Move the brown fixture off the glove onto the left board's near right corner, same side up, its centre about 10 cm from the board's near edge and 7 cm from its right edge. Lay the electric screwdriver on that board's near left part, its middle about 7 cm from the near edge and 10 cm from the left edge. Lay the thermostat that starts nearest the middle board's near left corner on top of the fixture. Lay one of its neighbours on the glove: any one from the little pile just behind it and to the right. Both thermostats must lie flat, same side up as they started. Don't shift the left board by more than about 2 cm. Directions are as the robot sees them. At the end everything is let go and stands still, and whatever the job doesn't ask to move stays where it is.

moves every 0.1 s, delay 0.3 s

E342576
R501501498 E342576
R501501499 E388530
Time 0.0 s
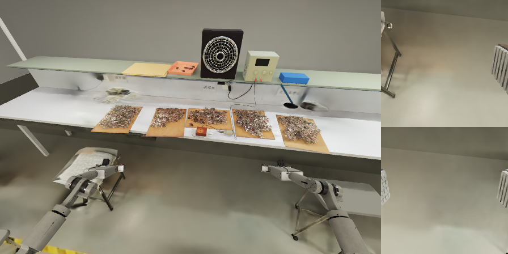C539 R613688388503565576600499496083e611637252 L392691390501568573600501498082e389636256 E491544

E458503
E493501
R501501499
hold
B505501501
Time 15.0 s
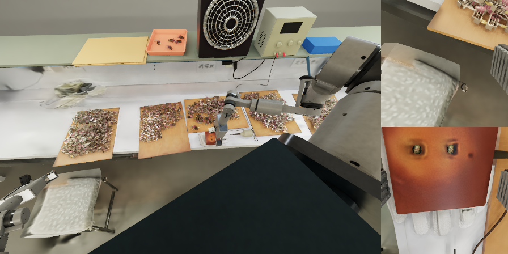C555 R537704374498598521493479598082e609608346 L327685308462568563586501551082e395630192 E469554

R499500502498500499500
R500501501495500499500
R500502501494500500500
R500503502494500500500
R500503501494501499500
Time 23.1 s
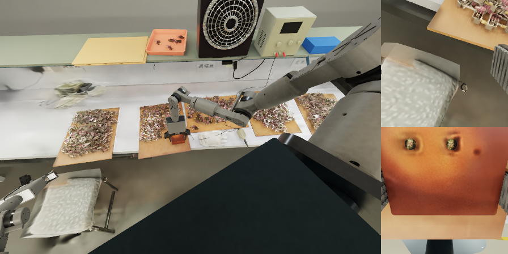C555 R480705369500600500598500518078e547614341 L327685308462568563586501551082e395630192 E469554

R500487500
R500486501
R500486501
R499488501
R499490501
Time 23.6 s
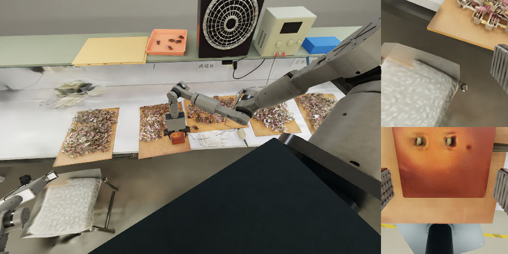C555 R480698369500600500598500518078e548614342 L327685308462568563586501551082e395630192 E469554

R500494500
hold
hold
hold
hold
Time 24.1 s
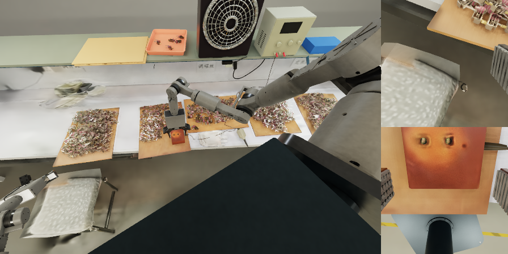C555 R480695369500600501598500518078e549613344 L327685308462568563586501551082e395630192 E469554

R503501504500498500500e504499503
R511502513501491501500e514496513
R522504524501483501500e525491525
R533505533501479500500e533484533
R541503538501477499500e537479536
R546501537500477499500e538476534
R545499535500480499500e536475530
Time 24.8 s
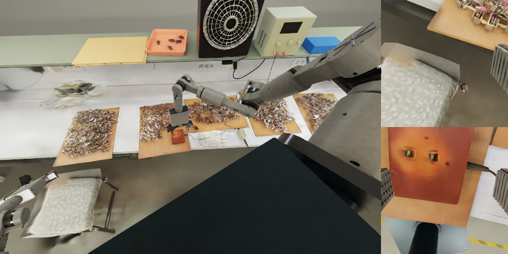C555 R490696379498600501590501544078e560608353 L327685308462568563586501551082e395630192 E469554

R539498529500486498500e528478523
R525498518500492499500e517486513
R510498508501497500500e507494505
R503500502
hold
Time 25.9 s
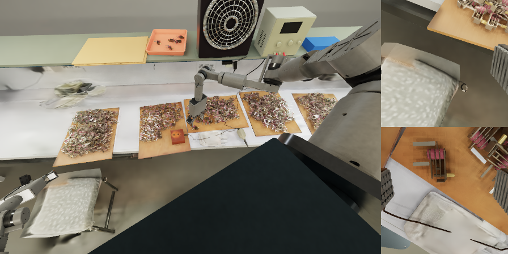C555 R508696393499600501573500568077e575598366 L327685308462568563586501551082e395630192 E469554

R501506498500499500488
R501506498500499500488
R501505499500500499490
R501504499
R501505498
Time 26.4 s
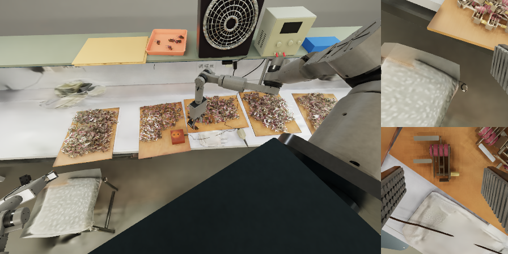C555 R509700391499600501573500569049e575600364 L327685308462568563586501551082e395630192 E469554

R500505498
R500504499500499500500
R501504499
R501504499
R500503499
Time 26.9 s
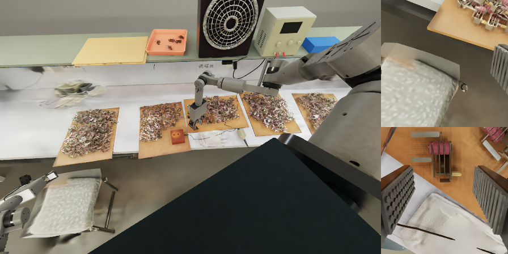C555 R509702391500600501572500569049e575600364 L327685308462568563586501551082e395630192 E469554

R500503500
R500504500
R500505499
R500504499
hold
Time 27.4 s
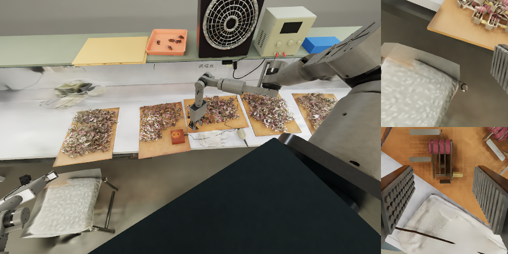C555 R509704390500600501572500569049e575601363 L327685308462568563586501551082e395630192 E469554

hold
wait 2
R500503500
R500507500
R500506500
R500503500
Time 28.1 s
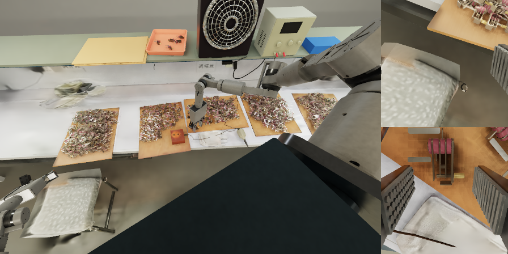C555 R509706390500600501572500569049e574602362 L327685308462568563586501551082e395630192 E469554

R500501500500500500461
R500500500499500500461
R500500500500500500471
R500500500500500500482
R500500500500500500482
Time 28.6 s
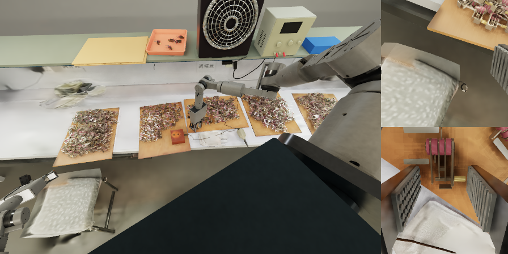C555 R510707390500600500572500569029e574602362 L327685308462568563586501551082e395630192 E469554

R499500500500500500482
R499497500
R500494500
R500490500
R500487500
R500488501
R500488501
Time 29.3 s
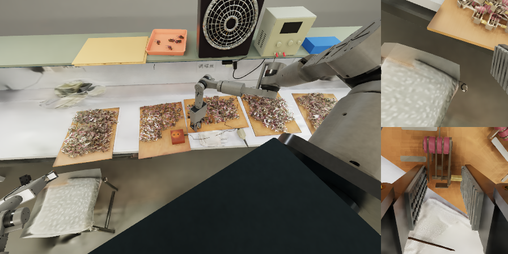C555 R510705390500600500572500570029e574602362 L327685308462568563586501551082e395630192 E469554

R500487501
R500486501
R500492501
R499498501
hold
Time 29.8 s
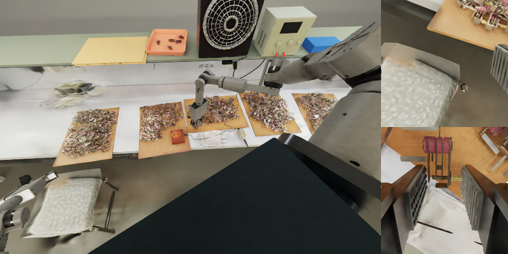C555 R510698390501600500572499570029e576600364 L327685308462568563586501551082e395630192 E469554

hold
R492500495500502500490e495503497
R471499483500506501490e478510490
R449497468500510501490e460516482
R439494459500512500490e449516477
R444492460500510501490e452512477
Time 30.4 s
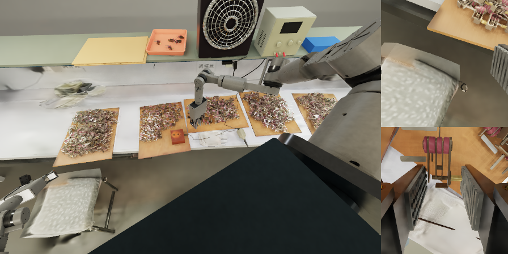C555 R503698385501600501577499564029e569602361 L327685308462568563586501551082e395630192 E469554

R461492470499506501490e469507483
R484496487e486502493
R496499497
hold
hold
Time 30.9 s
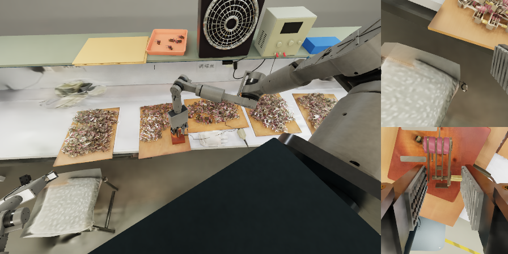C555 R482695371500600500584500554029e554606354 L327685308462568563586501551082e395630192 E469554

hold
R500506500
R499512500
R500509500
R500506499
R500507500
R500505500
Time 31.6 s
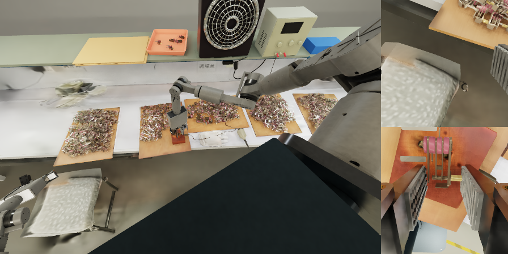C555 R483698372500600500585500553029e553607353 L327685308462568563586501551082e395630192 E469554

R500503500
R500502499500500500515
R500500499500500500515
R500500500500500500513
R500500500500500500505
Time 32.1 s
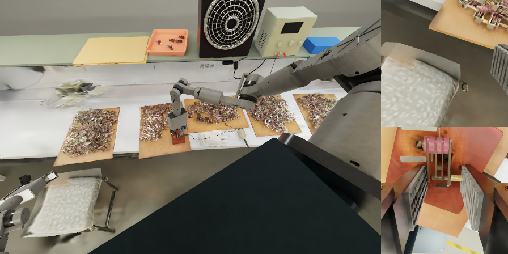C555 R483700372500600500585500553034e553607353 L327685308462568563586501551082e395630192 E469554

hold
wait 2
R500497500
R500494500
R499490500500500500510
R500487501500500500510
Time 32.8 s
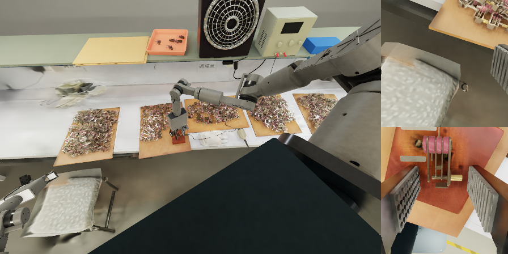C555 R483700372500600500585500553041e553607353 L327685308462568563586501551082e395630192 E469554

R500488501500500500508
R500488501500500500517
R500487500500500500516
R499486501501500501512
R499486501
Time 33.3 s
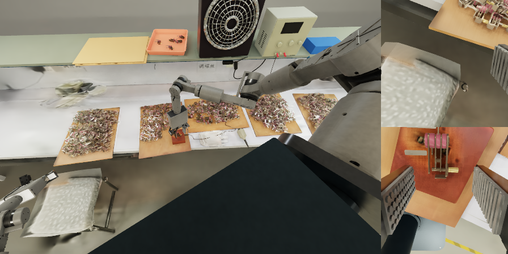C555 R483694372501600500584499554053e554606354 L327685308462568563586501551082e395630192 E469554

R500489500500500500505
R500492500500500500505
R500496501500500500505
hold
hold
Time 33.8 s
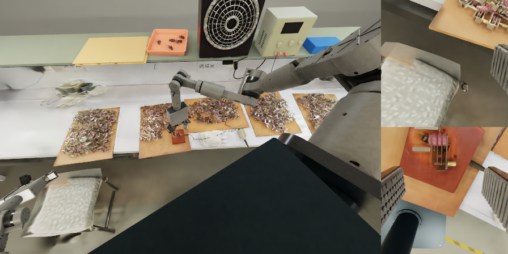C555 R483688372500600501584500554065e555605356 L327685308462568563586501551082e395630192 E469554

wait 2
R503501499499501500500e502502499
R511505498497502501500e512508496
R523510498495504502500e525515491
R537514499493506503500e538520486
R551516501493508504500e549523481
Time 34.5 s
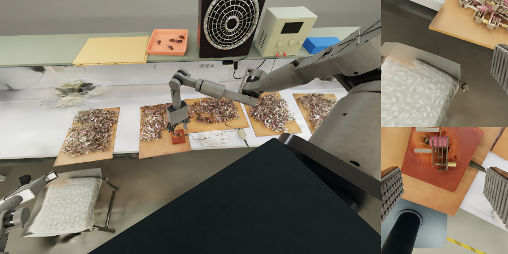C555 R484688372499600499585502552066e559607354 L327685308462568563586501551082e395630192 E469554

R565516505495510503500e557523475
R579515509496511502500e562520470
R588511511498511501500e564514467
R596507513501510499500e565508465
R602502511503509497500e564502463
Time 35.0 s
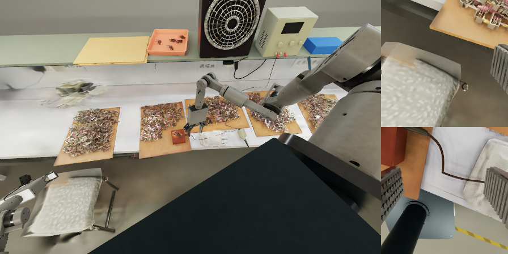C555 R518696374491599489592513537066e586616342 L327685308462568563586501551082e395630192 E469554

R600496509505508495500e559496464
R593492506506506494500e552492467
R579490502505503494500e542490472
R559491499503502495500e530491480
R535493500502501497500e517494489
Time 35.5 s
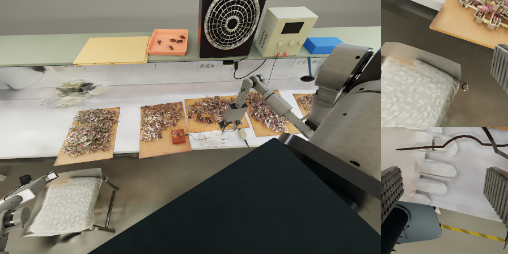C555 R568694379496600498597504525066e613618326 L327685308462568563586501551082e395630192 E469554

R514498500e506497496
R503500500
hold
hold
hold
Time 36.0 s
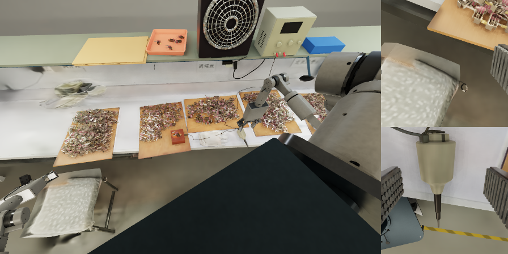C555 R580691379500600500597500524066e622615319 L327685308462568563586501551082e395630192 E469554

R498505500
R496511501
R496509501
R497509500
R497512500
R497514500
R498512500
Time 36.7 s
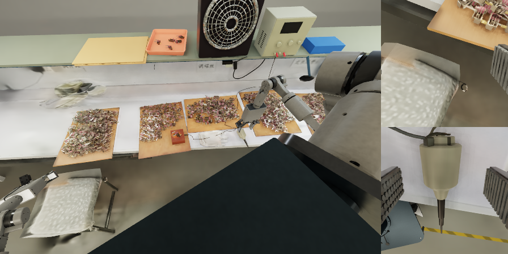C555 R579696379500600501597500525066e620616319 L327685308462568563586501551082e395630192 E469554

R499512499
R499513500
R499513500
R499508499
R500507499
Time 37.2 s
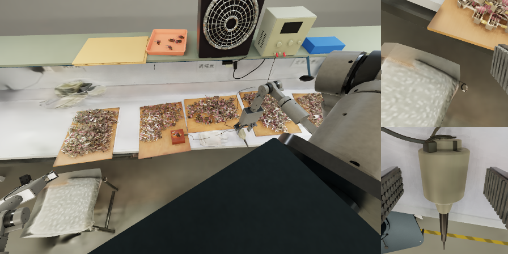C555 R578702380500600501597500525066e619618318 L327685308462568563586501551082e395630192 E469554

R500509500
R500507499
R500503499500500500466
R500501500500500500466
R500500500500500500475
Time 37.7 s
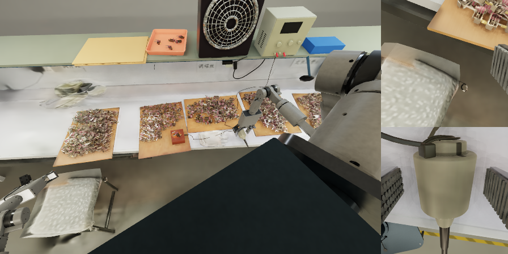C555 R578707380500600501597500525062e617619318 L327685308462568563586501551082e395630192 E469554

R500500500500500500489
R500500500500500500489
R500500500500500500489
R500497500
R500494500
R501490500
R500487501
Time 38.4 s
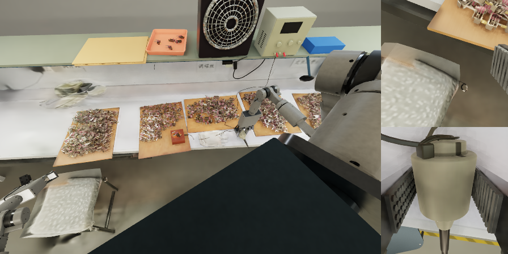C555 R578707379500600500597500525044e617619318 L327685308462568563586501551082e395630192 E469554

R500488501
R500488501
R501487501
R501488501
R500494501
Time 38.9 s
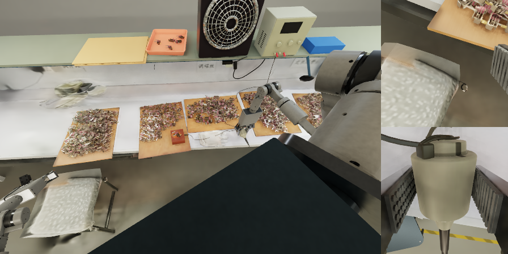C555 R577701379500600500597500525044e618618319 L327685308462568563586501551082e395630192 E469554

hold
hold
hold
R499500500e499500501
R495500499500503500490e496502501
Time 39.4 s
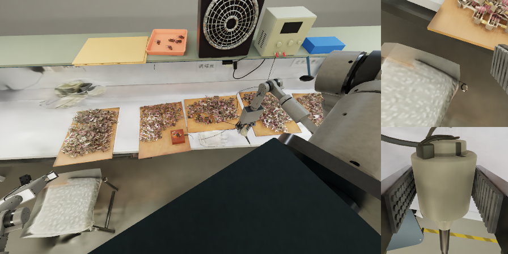C555 R577698379500600500597500524044e618618319 L327685308462568563586501551082e395630192 E469554

R490501498499506500490e492504502
R484502497499508500490e487506502
R479503496499510500490e483508502
R474503495499512500490e480509502
R469502495499514501490e476509503
R465501494499515501490e473509503
R462500493498516500490e470509504
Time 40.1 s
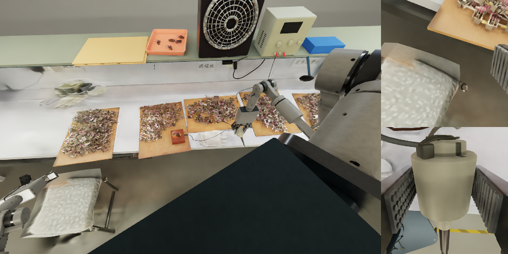C555 R569700378501600499600499507044e611620320 L327685308462568563586501551082e395630192 E469554

R459498493498517500490e467509505
R456496493499518500490e465508503
R454495492499518500490e464507503
R452493491499519500490e462505503
R451490491500519499490e461504502
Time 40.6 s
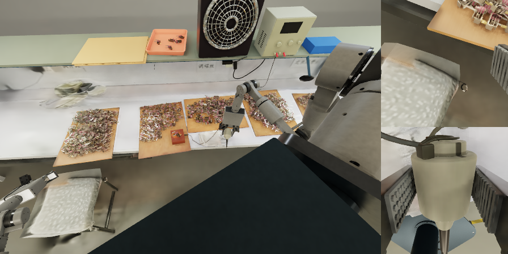C555 R550699375500600496596499473044e596625322 L327685308462568563586501551082e395630192 E469554

R452488491500519499490e461502502
R452486490500518500490e462501501
R453484490501517500490e463499500
R455483489501517500490e463498500
R457482489501516500490e465496499
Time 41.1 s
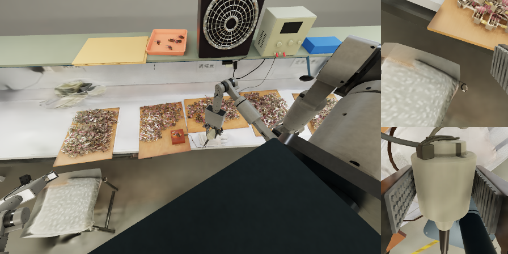C555 R525694370500600495580497439044e576627324 L327685308462568563586501551082e395630192 E469554

R461482490501515500490e467495499
R464482491502514500490e470495499
R468483492502512500490e472494499
R472484492501510500490e475494499
R476485492501509500490e479494499
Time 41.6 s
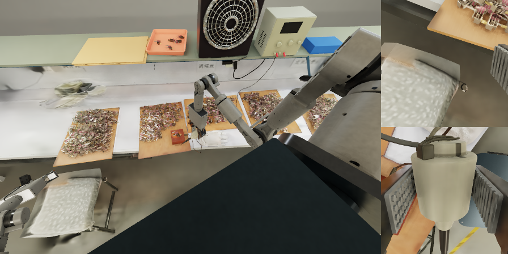C555 R502684364500600498554498416044e557625324 L327685308462568563586501551082e395630192 E469554

R481488495502508500490e484495499
R487492496501505500490e489497498
R492495497500502500490e493498499
R497498499e498499500
hold
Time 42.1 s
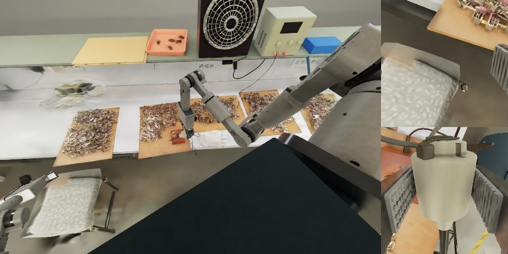C555 R492678361500600500542500409044e548623323 L327685308462568563586501551082e395630192 E469554

hold
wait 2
R496501500e499499500
R486504501500502501490e494497503
R475509501499503501490e488493506
R467513500499503501490e482490509
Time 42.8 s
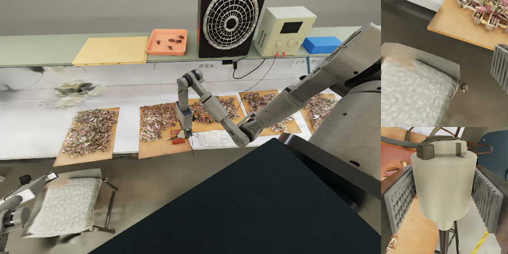C555 R492678361501600500541500409044e546622324 L327685308462568563586501551082e395630192 E469554

R460516500499505501490e479487511
R459518498499506500490e476483513
R460518497499506500490e475481512
R464518496500506499490e475481511
R469518496500507499490e476480510
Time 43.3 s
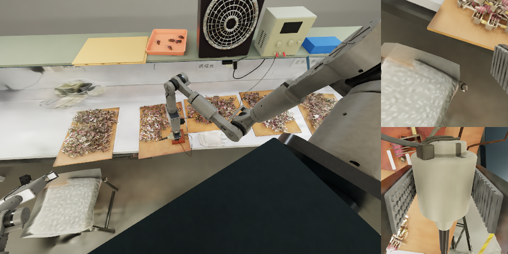C555 R474686362499600499532499405044e538616328 L327685308462568563586501551082e395630192 E469554

R475516498501507499490e479481509
R483513499501506498490e482483507
R488509500501504499490e486487505
R494505500e493493503
R498501500e497497501
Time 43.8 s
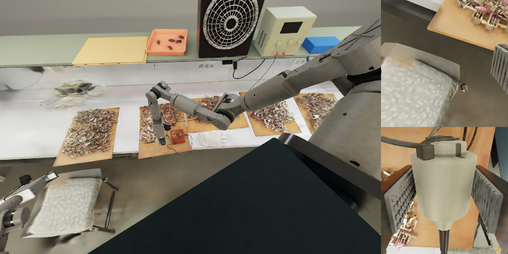C555 R458695361500600500520500402044e527608333 L327685308462568563586501551082e395630192 E469554

hold
hold
hold
hold
R500506500
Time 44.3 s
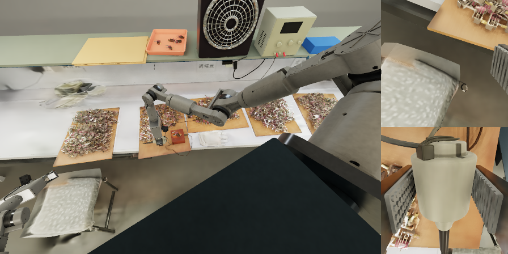C555 R456697361500600501518501402044e524605334 L327685308462568563586501551082e395630192 E469554

R500512501
R500510501
R500510501
R500512501e497493508
R501510501e498493509
R501508502
R500508502
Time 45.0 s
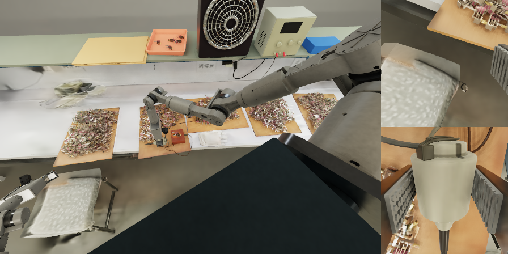C555 R456702360500600500518500402044e523604335 L327685308462568563586501551082e395630192 E469554

R500507500
R500504500
R500502500500501500514
R500501500500501500513e500497504
R501500500500500500511e500497505
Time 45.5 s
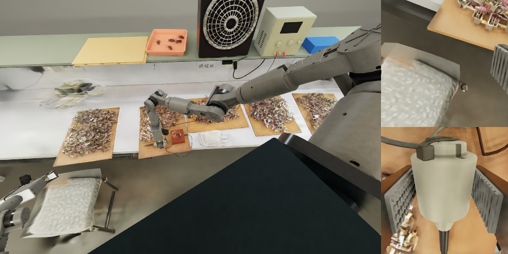C555 R456706362500600501518501402045e521601336 L327685308462568563586501551082e395630192 E469554

hold
hold
hold
hold
R500497500
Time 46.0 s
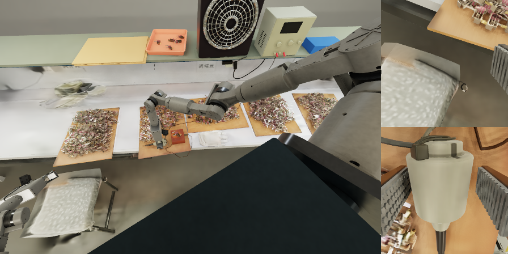C555 R455706362499600501518501402055e522601337 L327685308462568563586501551082e395630192 E469554

R500494500
R500490500
R500487501
R500489501
R500489500
R500487500e504496509
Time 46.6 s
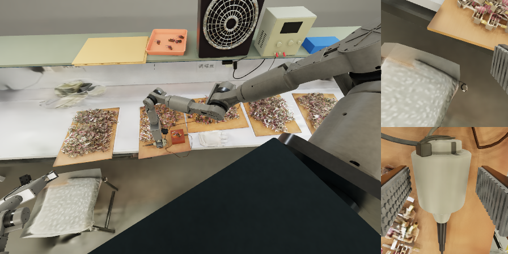C555 R455702362500600501518501402055e523601338 L327685308462568563586501551082e395630192 E469554

R500486500e504495511
R502487502
R500486502
R500486500
R500488500
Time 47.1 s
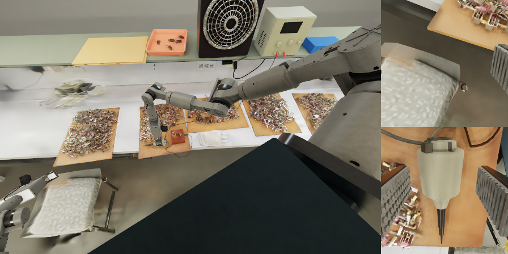C555 R456694362500600501517501402055e525601341 L327685308462568563586501551082e395630192 E469554

R500495500
hold
hold
hold
R501500501e499499501
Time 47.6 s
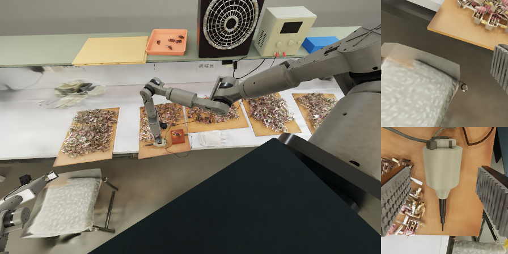C555 R456690362500600501518501402055e526601342 L327685308462568563586501551082e395630192 E469554

R503500505500498500500e501500501
R507501510499495500500e503501502
R510502515499494500500e506502504
R514502520499494500500e509504505
R518502524499492501500e512505505
R522503528499491501500e514506506
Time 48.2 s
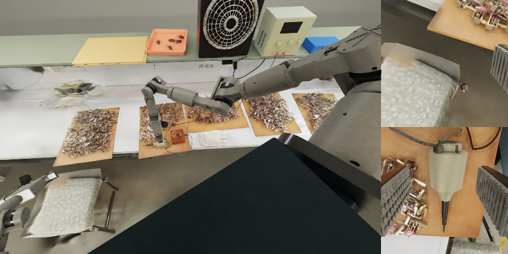C555 R458691367499600500525500403055e529602344 L327685308462568563586501551082e395630192 E469554

R526503530499490500500e514505506
R529503532499489500500e516506507
R532503534500489501500e518506507
R535503535500489501500e519507507
R538503535500489500500e518506507
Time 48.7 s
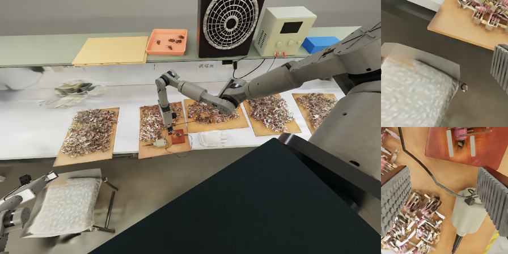C555 R472692382498600498544499410055e536604347 L327685308462568563586501551082e395630192 E469554

R540502535500489500500e519505507
R541501533501489501500e519505506
R542500531501490500500e520506505
R542500529501491499500e517503506
R539500526501491500500e516503505
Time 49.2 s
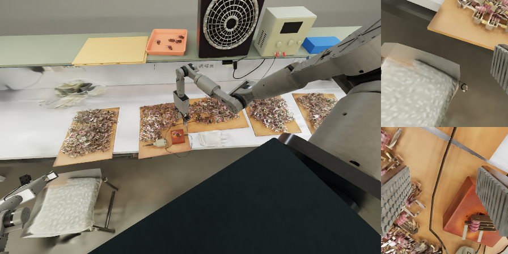C555 R490693399498600498562500422055e544607350 L327685308462568563586501551082e395630192 E469554

R536500522501492500500e515503504
R532499519501493499500e512502503
R526499515501494499500e509501503
R518499510500496500500e507501502
R511499505e504500501
